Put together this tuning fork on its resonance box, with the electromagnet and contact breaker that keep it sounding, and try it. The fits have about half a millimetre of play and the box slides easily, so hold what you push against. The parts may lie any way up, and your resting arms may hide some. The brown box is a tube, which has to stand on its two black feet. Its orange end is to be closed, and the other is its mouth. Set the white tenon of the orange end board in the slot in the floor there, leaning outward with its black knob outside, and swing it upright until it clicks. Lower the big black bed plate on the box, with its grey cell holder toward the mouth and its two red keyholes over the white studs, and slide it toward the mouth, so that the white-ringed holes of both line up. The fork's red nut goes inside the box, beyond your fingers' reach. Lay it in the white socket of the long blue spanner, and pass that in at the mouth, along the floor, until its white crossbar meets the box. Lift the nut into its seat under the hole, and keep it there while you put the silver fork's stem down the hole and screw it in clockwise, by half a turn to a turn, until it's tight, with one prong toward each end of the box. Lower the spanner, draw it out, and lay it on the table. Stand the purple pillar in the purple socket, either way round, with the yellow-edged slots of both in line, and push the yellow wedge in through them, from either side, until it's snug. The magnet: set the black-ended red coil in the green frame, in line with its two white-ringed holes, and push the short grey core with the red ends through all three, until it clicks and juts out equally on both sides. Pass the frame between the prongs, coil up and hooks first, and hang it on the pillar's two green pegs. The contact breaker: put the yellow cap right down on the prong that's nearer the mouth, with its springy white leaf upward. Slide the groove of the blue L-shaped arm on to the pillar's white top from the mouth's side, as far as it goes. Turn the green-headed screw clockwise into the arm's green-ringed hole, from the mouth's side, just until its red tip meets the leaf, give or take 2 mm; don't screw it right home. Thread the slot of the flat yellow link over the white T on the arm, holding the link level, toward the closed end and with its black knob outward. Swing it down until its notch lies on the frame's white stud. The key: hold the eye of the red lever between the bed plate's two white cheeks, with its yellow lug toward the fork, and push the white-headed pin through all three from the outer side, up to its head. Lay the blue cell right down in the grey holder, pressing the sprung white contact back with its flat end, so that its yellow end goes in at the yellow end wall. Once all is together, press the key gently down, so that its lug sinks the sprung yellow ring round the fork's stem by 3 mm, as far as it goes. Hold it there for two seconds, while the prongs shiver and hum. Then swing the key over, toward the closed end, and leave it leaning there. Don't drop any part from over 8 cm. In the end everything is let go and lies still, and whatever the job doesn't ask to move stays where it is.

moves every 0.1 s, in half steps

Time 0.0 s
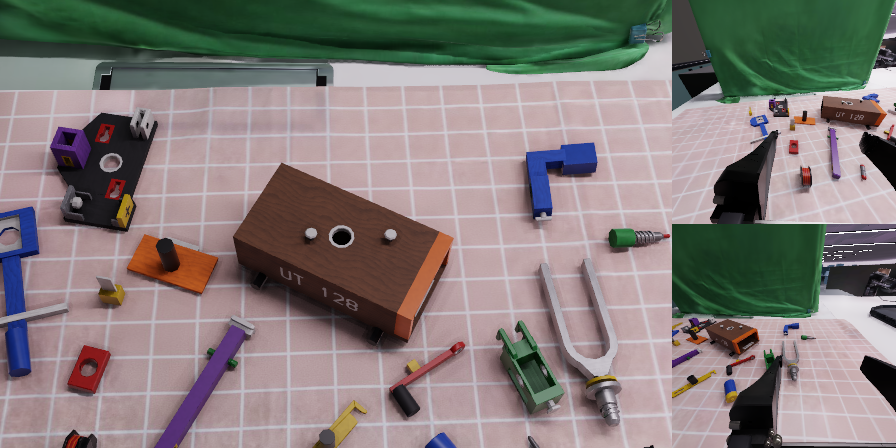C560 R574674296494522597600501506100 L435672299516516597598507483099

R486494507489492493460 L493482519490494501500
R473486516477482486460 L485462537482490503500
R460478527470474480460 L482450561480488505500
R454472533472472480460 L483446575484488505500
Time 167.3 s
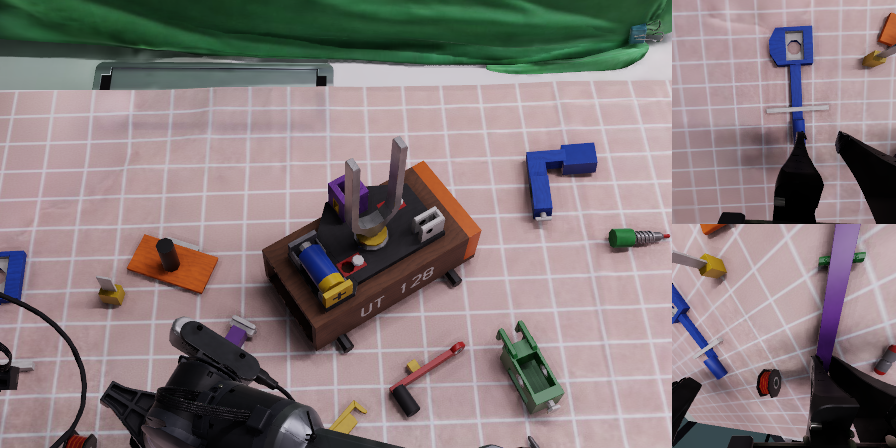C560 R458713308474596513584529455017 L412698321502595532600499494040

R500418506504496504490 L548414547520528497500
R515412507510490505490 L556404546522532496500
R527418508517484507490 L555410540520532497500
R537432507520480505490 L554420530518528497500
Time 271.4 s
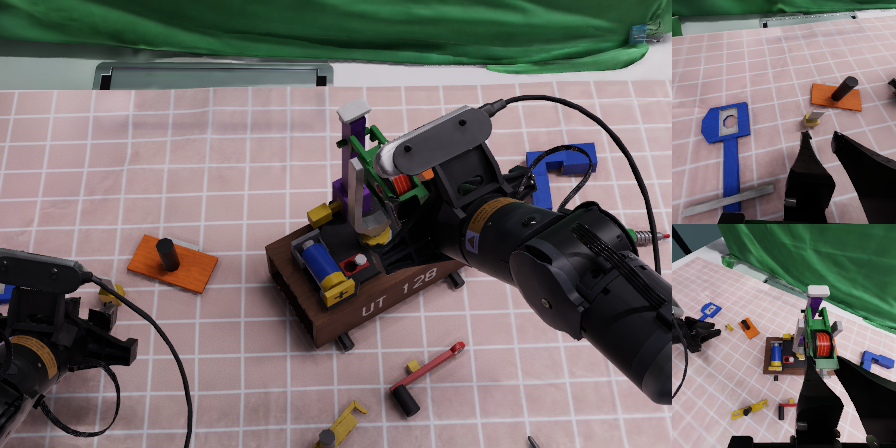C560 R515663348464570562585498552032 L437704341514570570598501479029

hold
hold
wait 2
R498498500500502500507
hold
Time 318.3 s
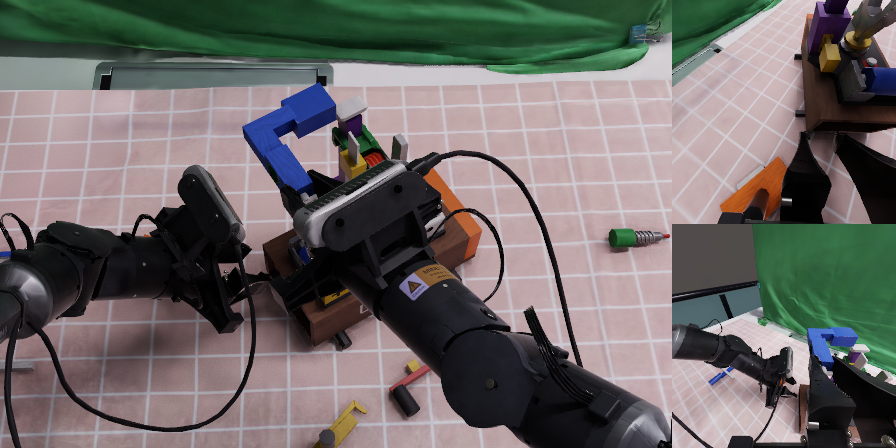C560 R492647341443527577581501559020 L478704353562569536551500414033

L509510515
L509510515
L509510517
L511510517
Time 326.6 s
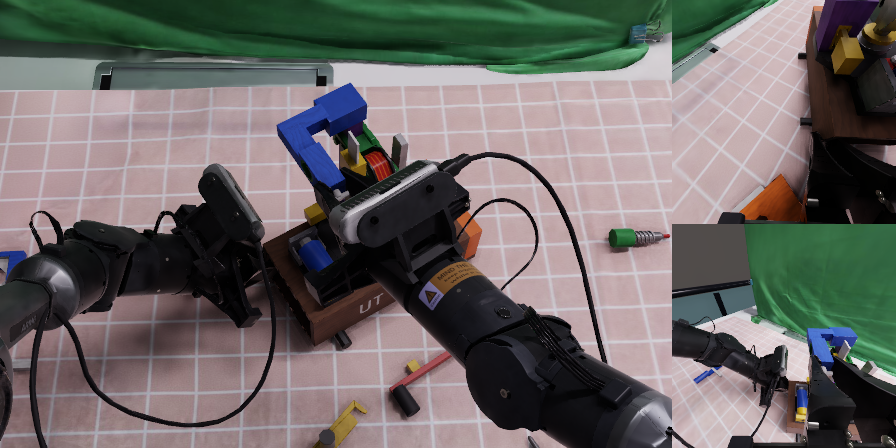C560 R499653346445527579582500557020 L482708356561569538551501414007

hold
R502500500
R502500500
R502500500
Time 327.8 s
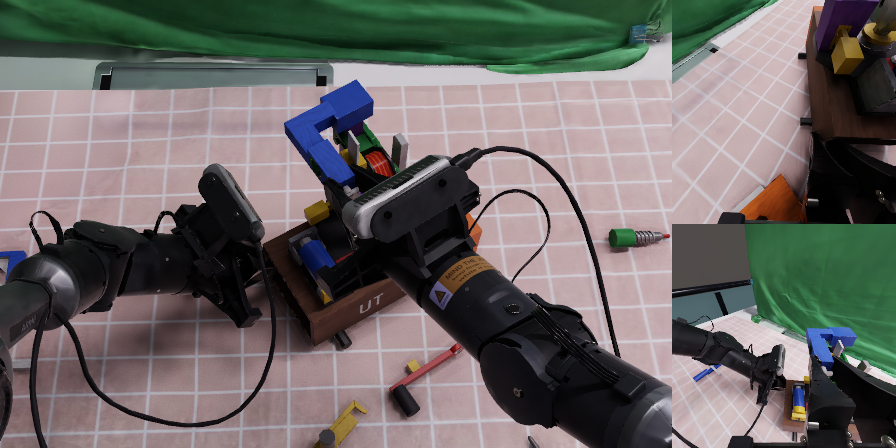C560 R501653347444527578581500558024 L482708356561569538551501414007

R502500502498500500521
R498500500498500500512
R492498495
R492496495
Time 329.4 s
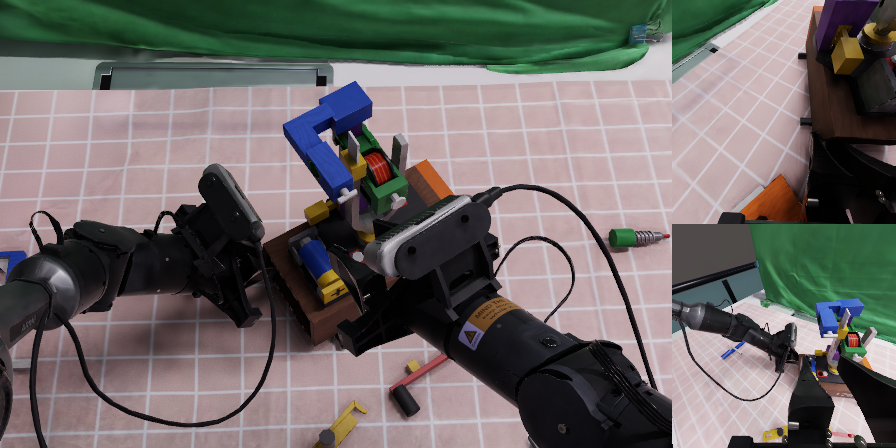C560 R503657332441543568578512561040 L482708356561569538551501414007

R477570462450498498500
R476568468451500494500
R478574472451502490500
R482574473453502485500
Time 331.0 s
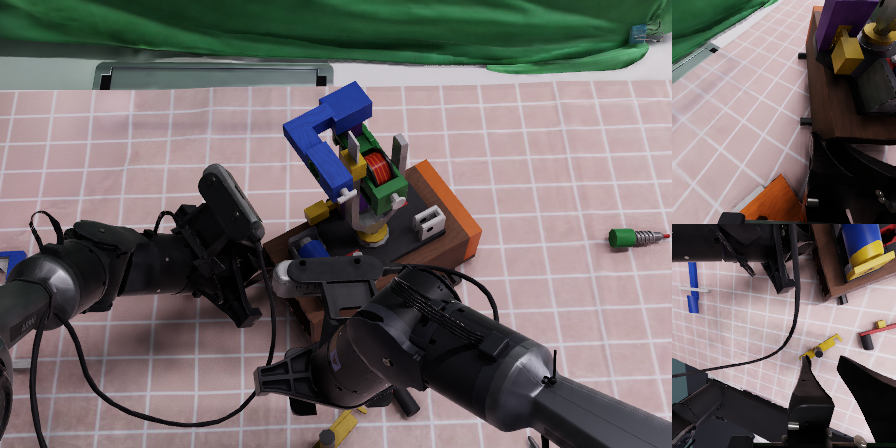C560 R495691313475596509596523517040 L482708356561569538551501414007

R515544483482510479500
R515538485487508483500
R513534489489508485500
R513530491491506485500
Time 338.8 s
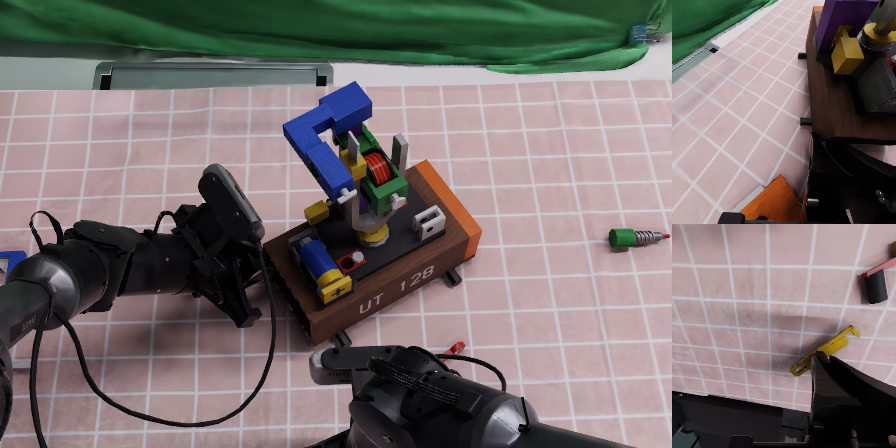C560 R506708298491600497599509508015 L482708356561569538551501414007

hold
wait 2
R502506500500498498490
R502512500
R500512500
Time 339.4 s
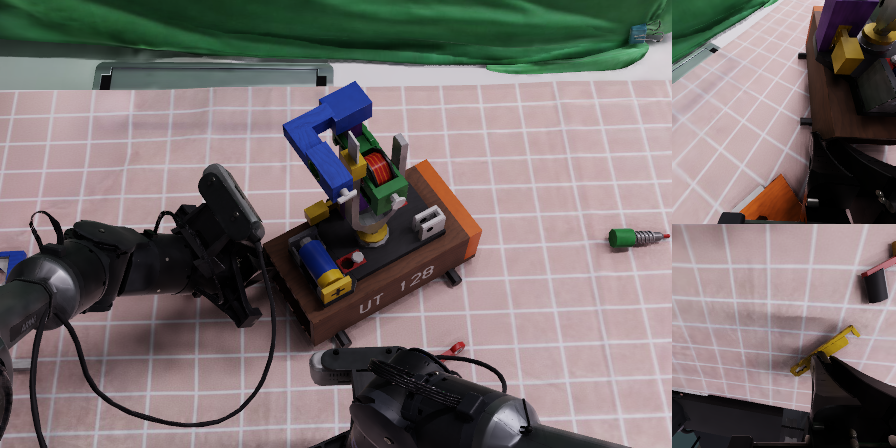C560 R506708298491600497599509508015 L482708356561569538551501414007

R500516500
R502522500500500496490
R504522500
R504520500
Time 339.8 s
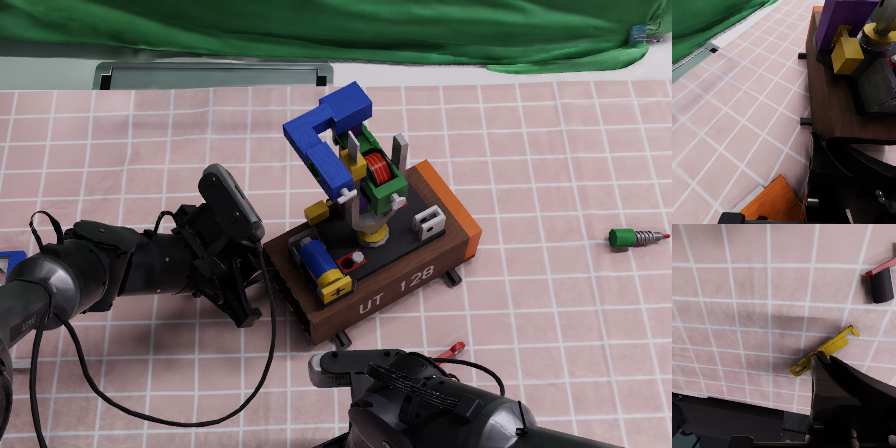C560 R506710297491600498599509507015 L482708356561569538551501414007

R504518500
R504518500
R504520500
R504518500
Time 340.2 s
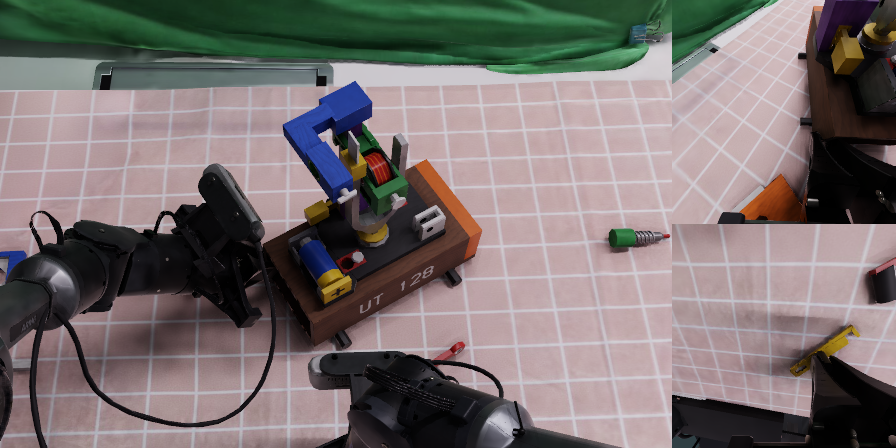C560 R506711297491600498599509507015 L482708356561569538551501414007

R504514500
R504512500
R504512500
R504510502
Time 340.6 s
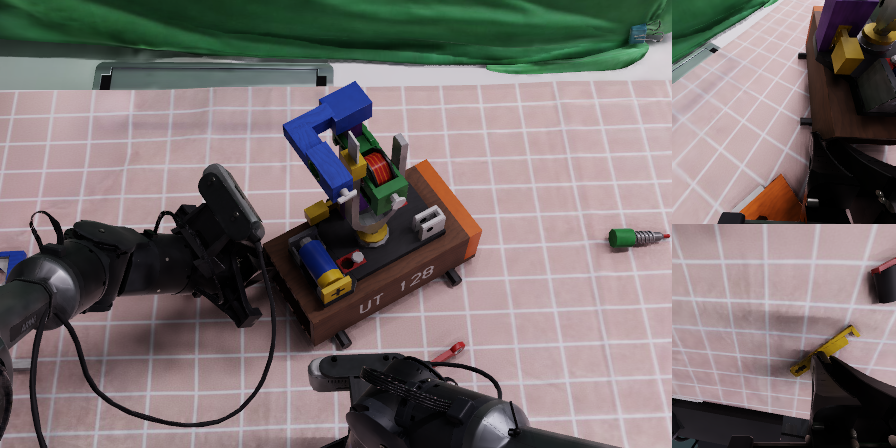C560 R506712297492600497599508508015 L482708356561569538551501414007

R502506502
hold
hold
R500502502500498498527
R500502500500498498527
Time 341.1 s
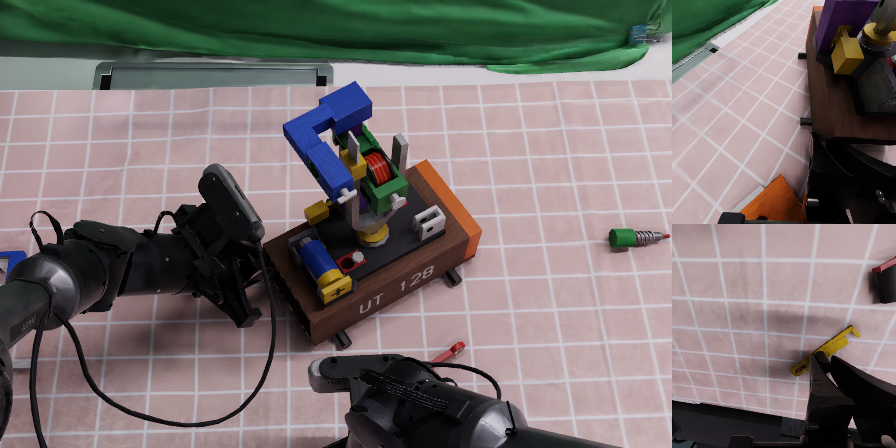C560 R506713297493600497599507508029 L482708356561569538551501414007

R500500500500500500520
R498496500
R498494500
R498494500
R498496500
R498496500
R498496500
R500484500
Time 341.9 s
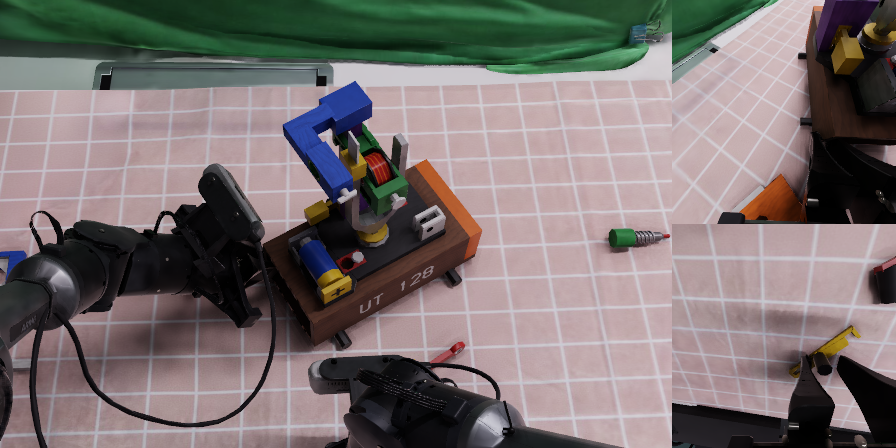C560 R507713297493600497599507508040 L482708356561569538551501414007

R502472500
R502460500
R504452502
R502448500501500490500
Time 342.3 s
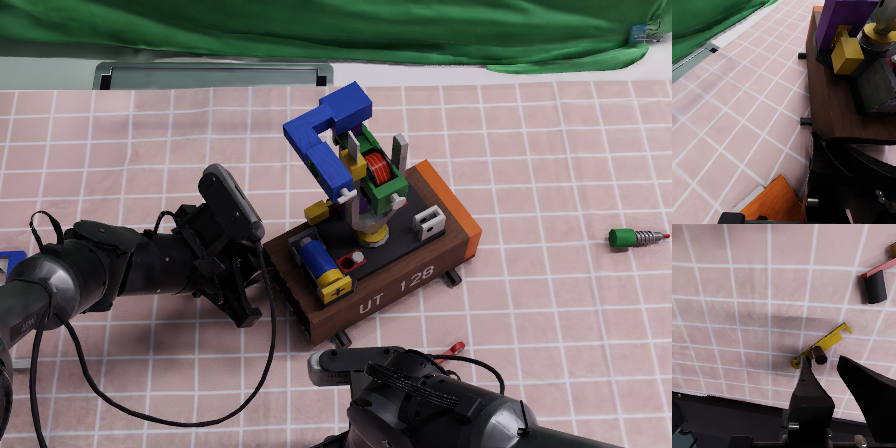C560 R506707298492600498599508508040 L482708356561569538551501414007

R500448498505500480500
R502464498503500482500
R504482498501500488500
R508498499499500492500
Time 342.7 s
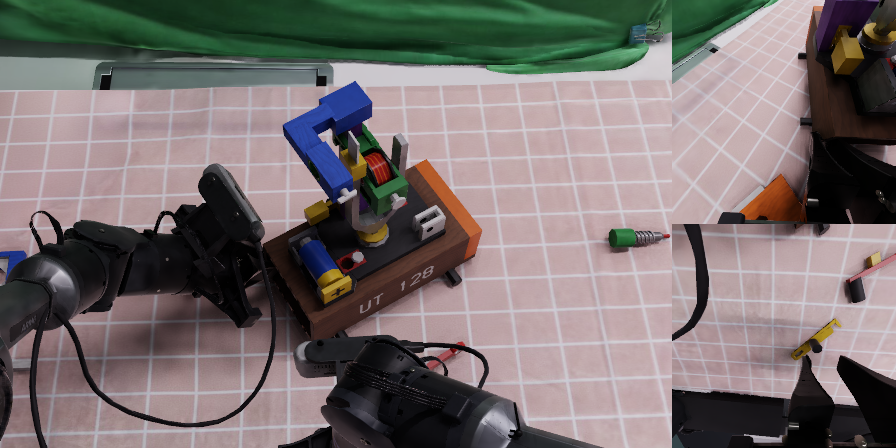C560 R505701298499600500600501508040 L482708356561569538551501414007

R506502502
R504504502
R504504500
R504504500
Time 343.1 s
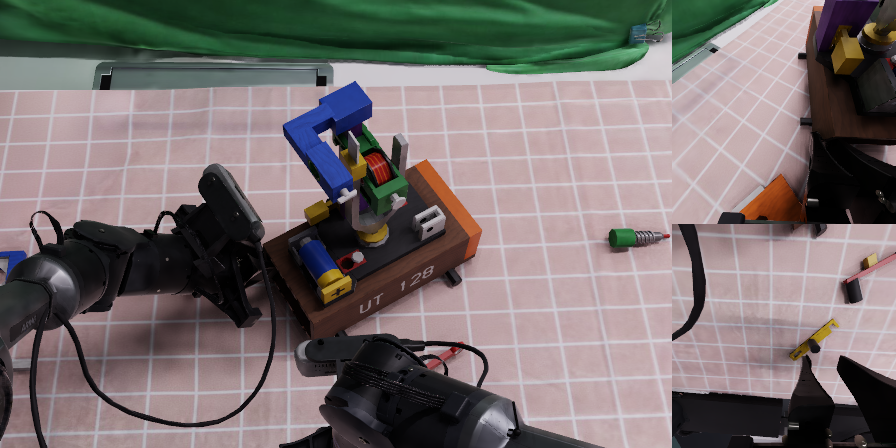C560 R506701298500600500600500508040 L482708356561569538551501414007

R502504500
hold
hold
hold
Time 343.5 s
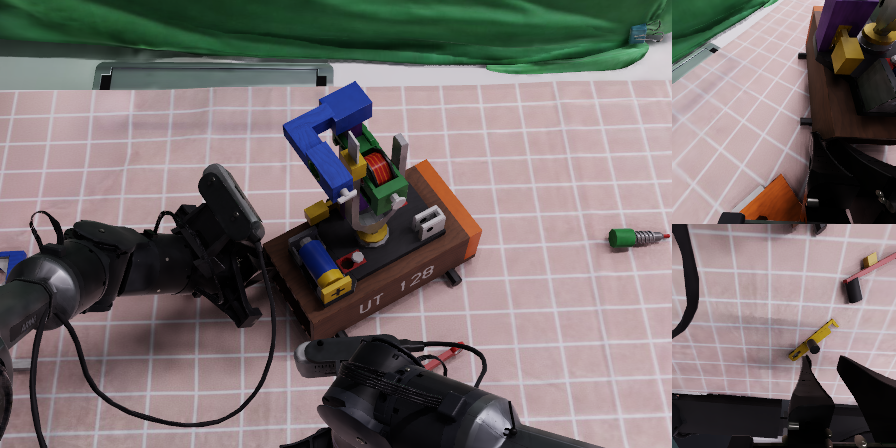C560 R506702298501600499600499508040 L482708356561569538551501414007

hold
R500512500
R500524500
R500534500
R504540500
R504530500
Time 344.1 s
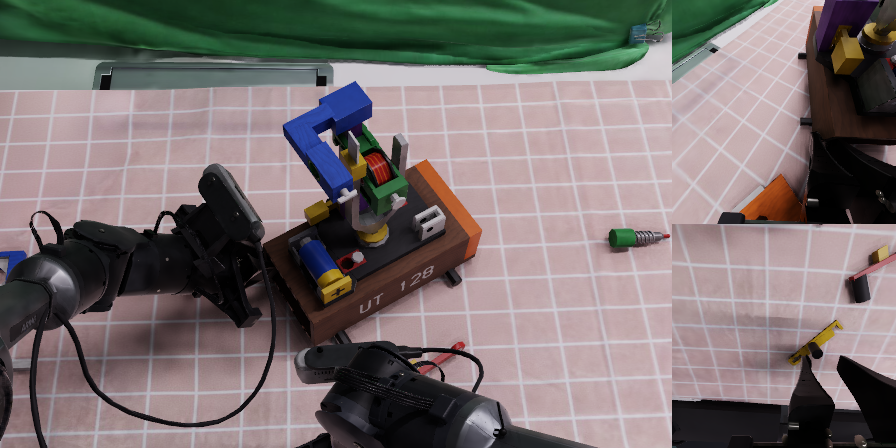C560 R506706298502600499600498509040 L482708356561569538551501414007

R502526500
R502526500
R502528500
R504528500
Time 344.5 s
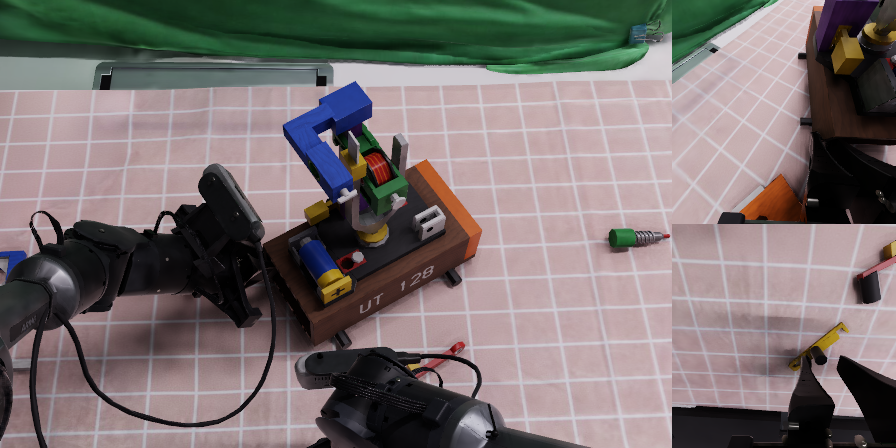C560 R506709298502600499600498509040 L482708356561569538551501414007

R504524500
R504522500
R502522500
R502522500
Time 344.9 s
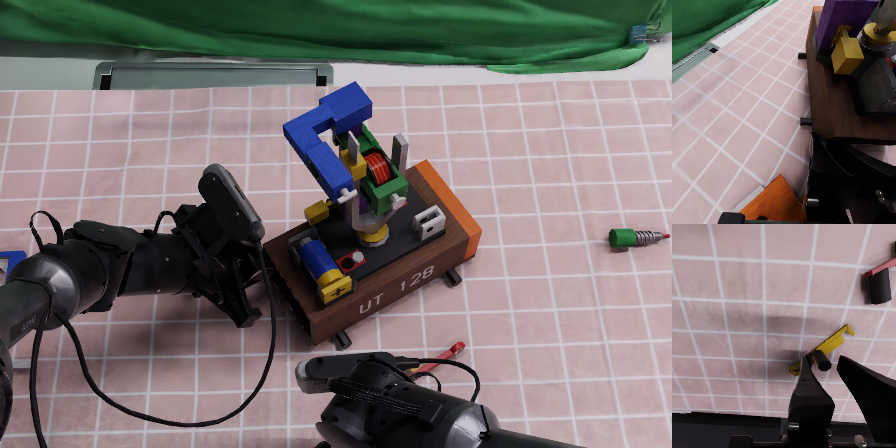C560 R506711298502600499600498509040 L482708356561569538551501414007

R504518500
R504512500
R504508500
R504506500
R504506500
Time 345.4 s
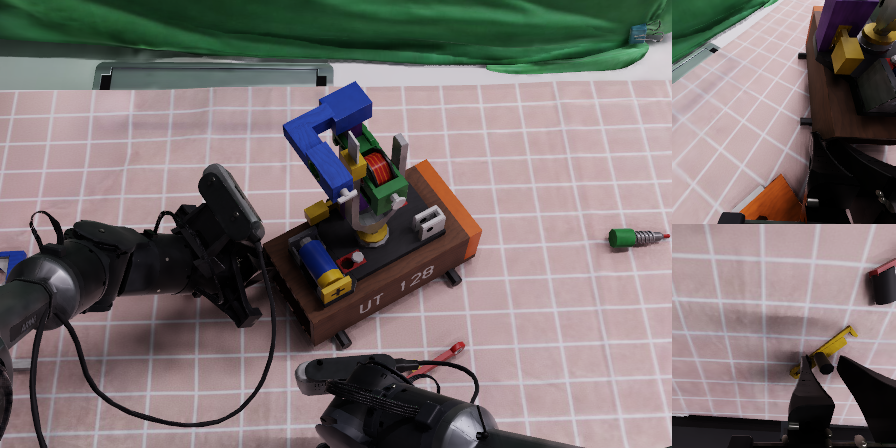C560 R506713298502600499600499509040 L482708356561569538551501414007

R504508500
R504506500
R502504500
hold
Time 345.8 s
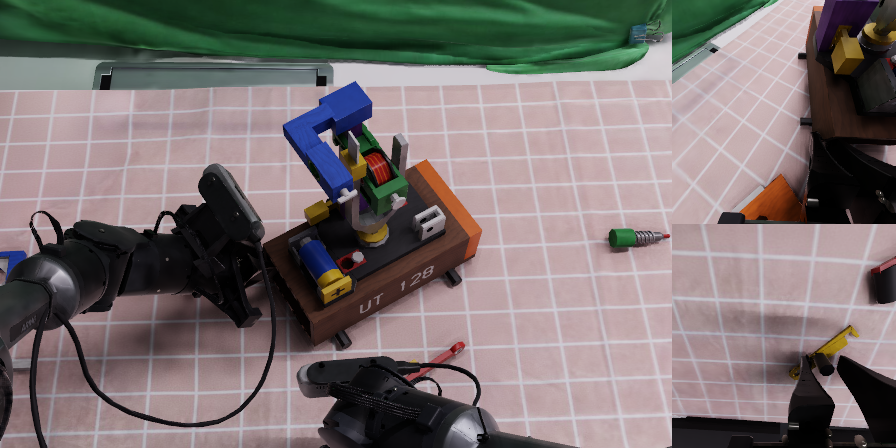C560 R506713297501600499600499509040 L482708356561569538551501414007

hold
hold
R500500500500502500460
R500500500500502500460
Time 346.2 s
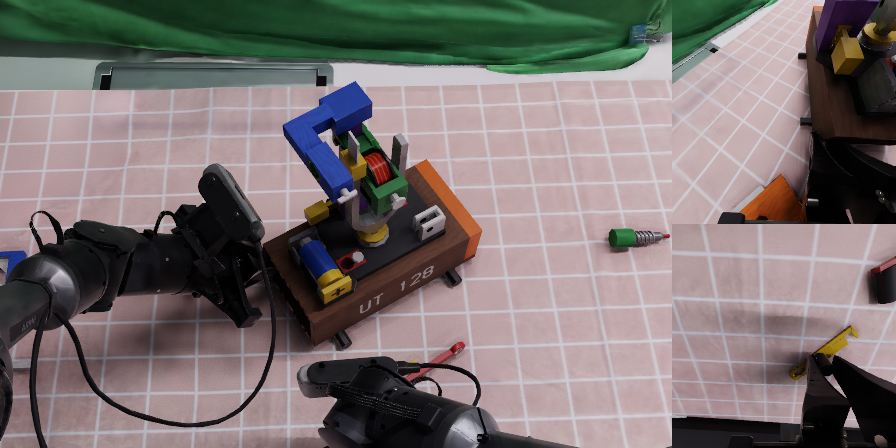C560 R506713297501600499600499508020 L482708356561569538551501414007

R500500500500502500475
R500500500500500500487
R500500500500500500487
R500500500500500500487
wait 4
R500486500
R500472500
R502444504502500504490
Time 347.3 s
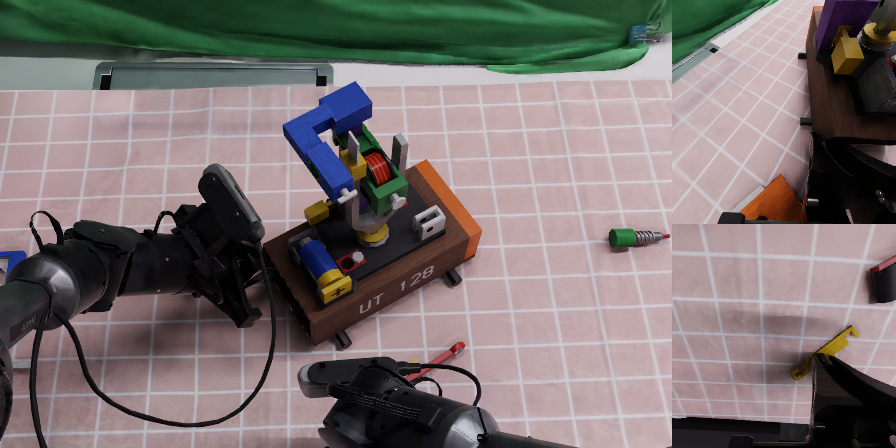C560 R507713297502600499600498508014 L482708356561569538551501414007

R501418512507502508490
R498410528516502521490
R497416544522502530490
R496432550527502536490
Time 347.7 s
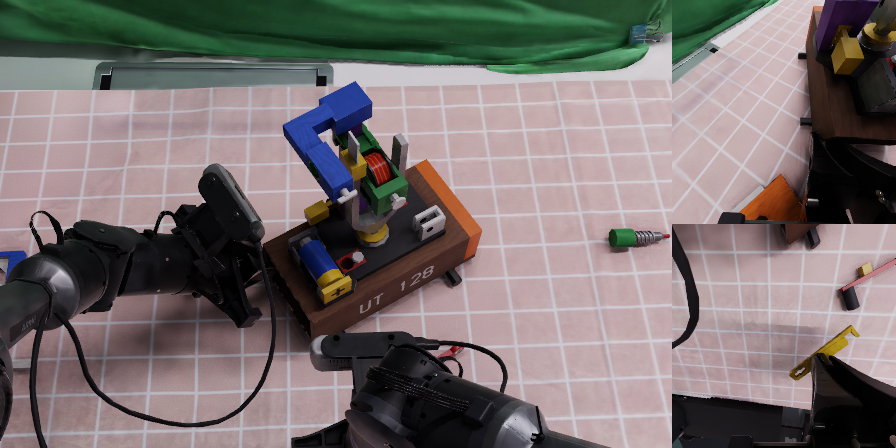C560 R507701301492599506599508507014 L482708356561569538551501414007

R492446551531502540490
R486450549531502540490
R481450547531502542490
R479446548533502542490
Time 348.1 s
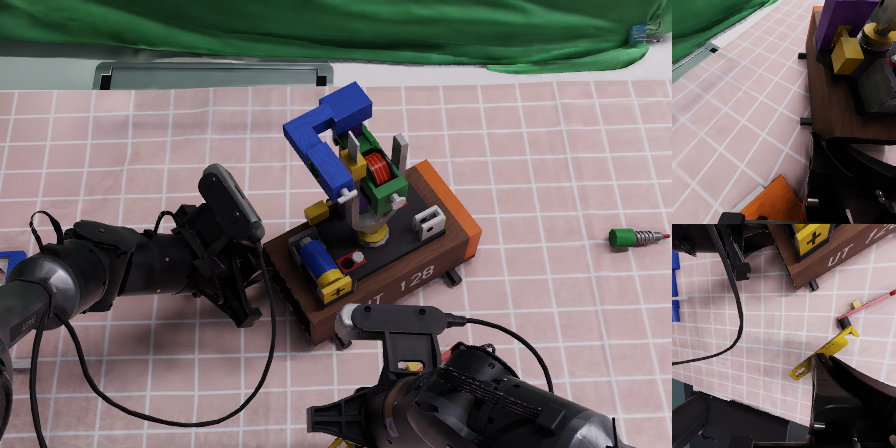C560 R506695309473594523596526508014 L482708356561569538551501414007

R479444546533502542490
R479438546535504540490
R481434547537504539490
R483430547537506539490
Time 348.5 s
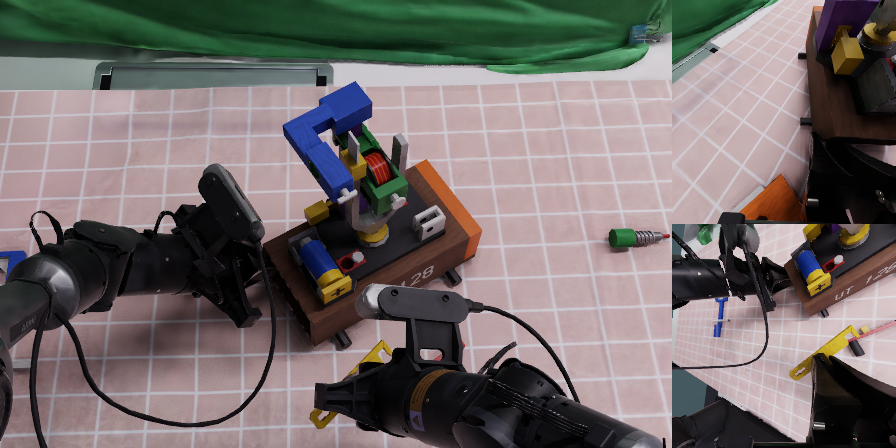C560 R503689315456581539589543513014 L482708356561569538551501414007

R488426549537508539490
R492422549539510537490
R498418548539512537490
R504414548541514535490
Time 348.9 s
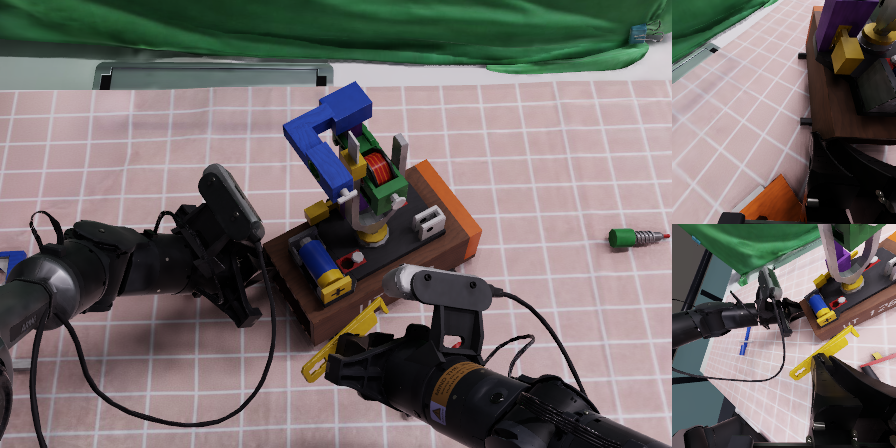C560 R502680322444563554581556518014 L482708356561569538551501414007

R507412548543516533490
R513410547542518531490
R522410549540522531490
R527410546542522529490
